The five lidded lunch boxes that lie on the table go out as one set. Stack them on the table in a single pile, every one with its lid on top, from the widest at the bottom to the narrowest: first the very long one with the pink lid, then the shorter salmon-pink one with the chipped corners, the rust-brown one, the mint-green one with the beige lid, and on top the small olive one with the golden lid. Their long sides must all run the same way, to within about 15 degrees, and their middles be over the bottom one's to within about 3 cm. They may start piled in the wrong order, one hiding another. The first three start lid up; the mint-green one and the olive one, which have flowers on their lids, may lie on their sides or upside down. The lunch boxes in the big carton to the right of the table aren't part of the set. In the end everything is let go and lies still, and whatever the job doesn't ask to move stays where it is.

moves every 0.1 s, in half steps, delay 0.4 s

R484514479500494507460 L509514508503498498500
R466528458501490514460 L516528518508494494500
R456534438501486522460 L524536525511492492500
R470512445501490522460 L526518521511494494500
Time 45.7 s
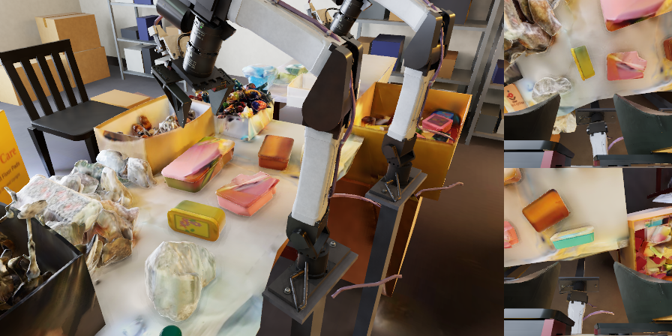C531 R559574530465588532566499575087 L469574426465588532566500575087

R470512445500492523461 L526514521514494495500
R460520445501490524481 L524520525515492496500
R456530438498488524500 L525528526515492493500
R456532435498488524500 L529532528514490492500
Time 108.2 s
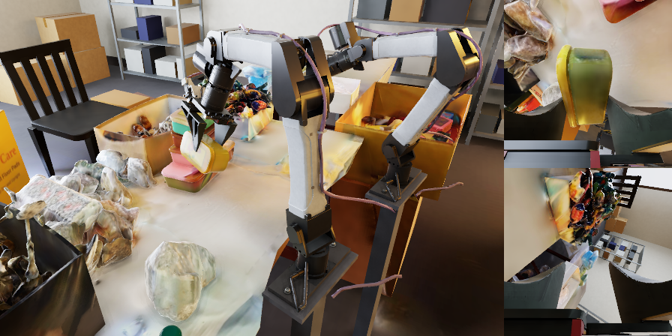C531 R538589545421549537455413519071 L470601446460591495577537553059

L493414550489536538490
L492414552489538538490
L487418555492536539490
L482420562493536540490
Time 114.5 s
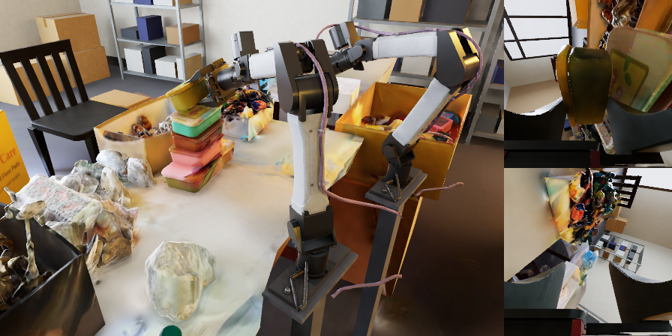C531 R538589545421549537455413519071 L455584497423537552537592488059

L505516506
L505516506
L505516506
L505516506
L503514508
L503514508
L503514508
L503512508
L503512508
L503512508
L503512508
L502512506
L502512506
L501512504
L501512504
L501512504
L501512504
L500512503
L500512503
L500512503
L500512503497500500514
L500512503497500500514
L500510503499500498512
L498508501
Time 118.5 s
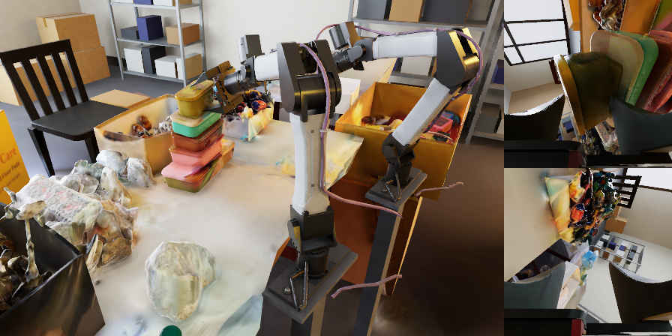C531 R538589545421549537455413519071 L461587497426541553538591482072

L542448426508492501500
L528462444508492501500
L523470455508494501500
L523478457506494501500
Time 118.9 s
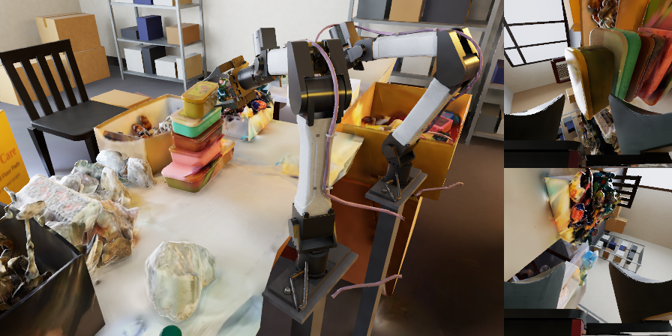C531 R538589545421549537455413519071 L471582492426541553537591482072

L525478456504496499500
L521472459507496500500
L517474462510496500500
L516480468507496500500
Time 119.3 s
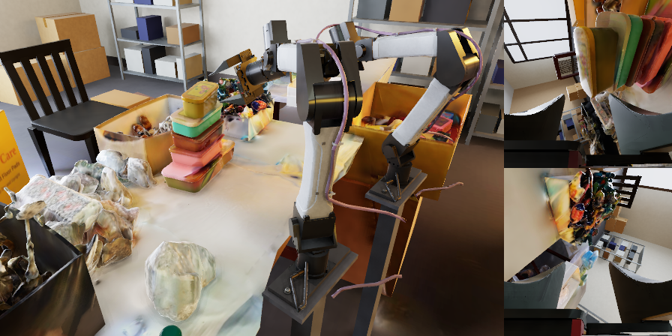C531 R538589545421549537455413519071 L475577485425539553536592484072

L514484469504496499500
L514484472504496499500
L514482472507496500500
L512482473507496500500
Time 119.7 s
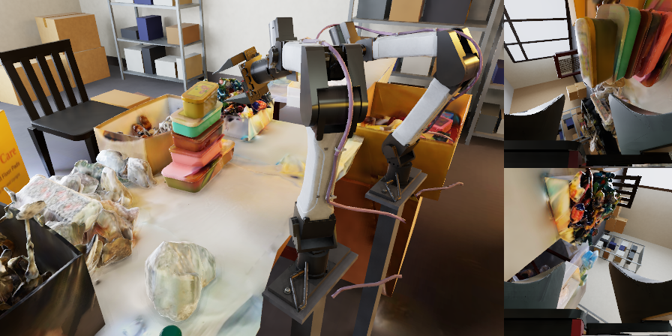C531 R538589545421549537455413519071 L478574481425539553536592485072

L509488476506496501500
L505490481504496499500
L505492484
L505492486504496499500
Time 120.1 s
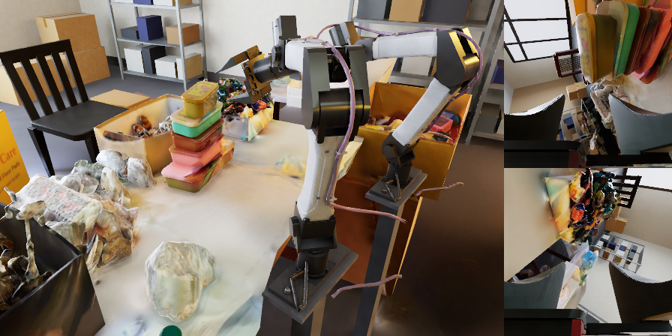C531 R538589545421549537455413519071 L480573478425539553536592485072

L505490486506496501500
L505490486506496501500
L505490486506496501500
L505490486506496501500
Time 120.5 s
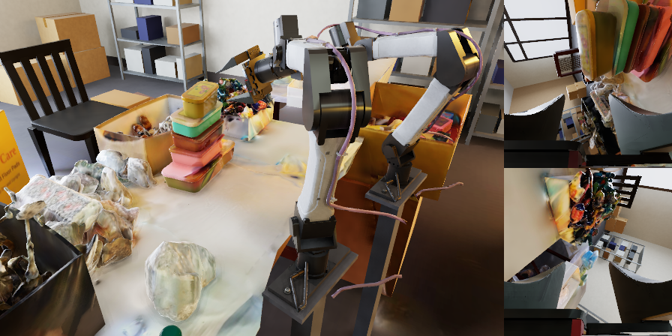C531 R538589545421549537455413519071 L480573477425539553536592485072

L505490486506496501500
L505490486
L503490488504498499500
L503490488
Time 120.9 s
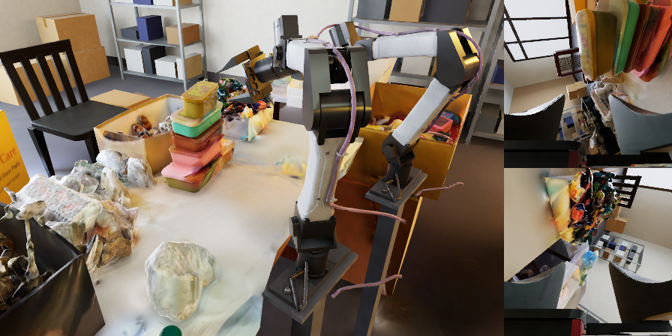C531 R538589545421549537455413519071 L480573477424539553536592485072

L504490489504498499500
L504490489504498499500
L504490489504498499500
L504490489504498499500
L504490489504498499500
L504490489507498500500
L503490490506498501500
L501498494
hold
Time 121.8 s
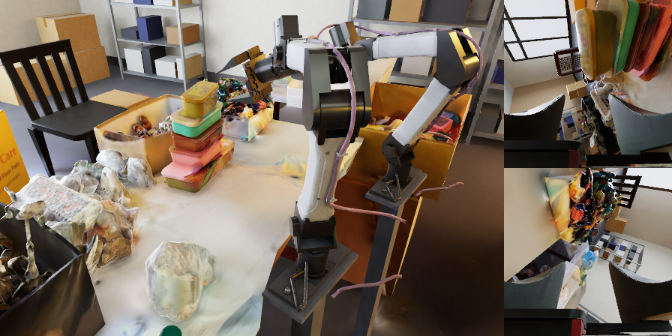C531 R538589545421549537455413519071 L480573477424539552536592485072

L500504500
L500504500
L500504500
L500504500
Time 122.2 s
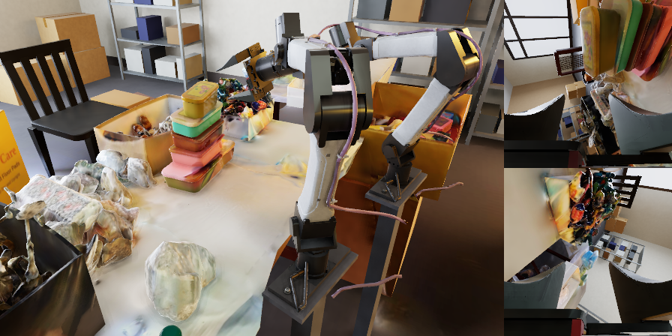C531 R538589545421549537455413519071 L481571476424537553536592487072

L500504500
L500504500
hold
hold
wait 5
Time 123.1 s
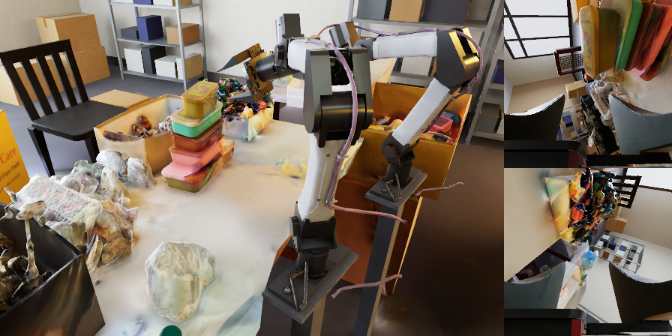C531 R538589545421549537455413519071 L481571476424537553536592487072

hold
hold
hold
hold
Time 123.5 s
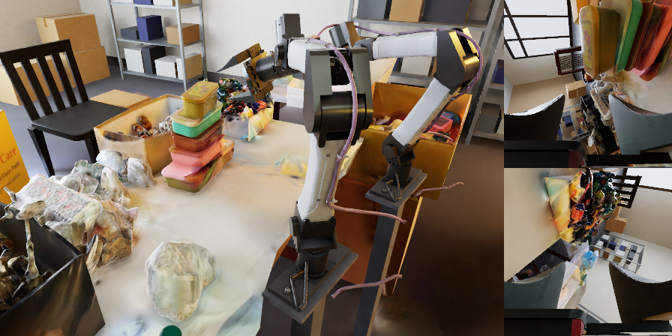C531 R538589545421549537455413519071 L481571476424537553536592487072

done
